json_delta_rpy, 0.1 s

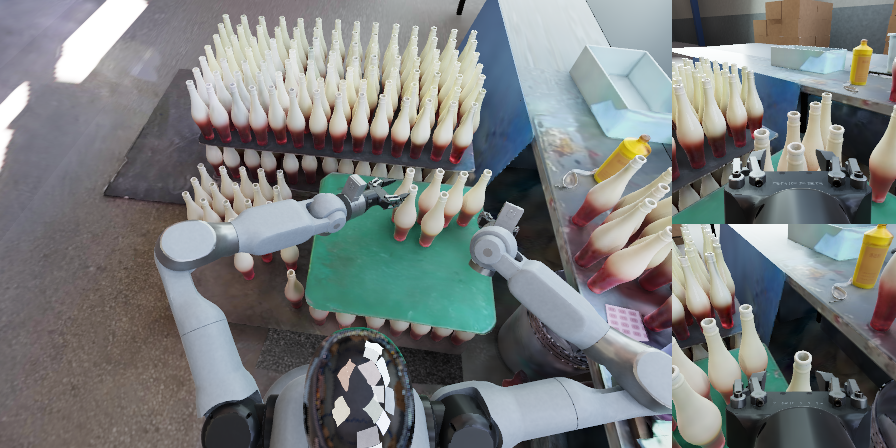R 526 -450 602, 67 -43 -60, -54 -84 0, 60. L 642 -182 605, 56 -75 -34, -80 -60 0, 61. Camera -83 37 1473, 56 -2 -83, -1 -100 2

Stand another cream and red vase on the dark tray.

{"right": {"position": {"x": -0.7, "y": -3.2, "z": 0.3}, "rotation": {"roll": 0.2, "pitch": 0.2, "yaw": -0.4}, "grip": 0.60}, "left": {"position": {"x": 0.0, "y": -1.3, "z": 0.3}}}
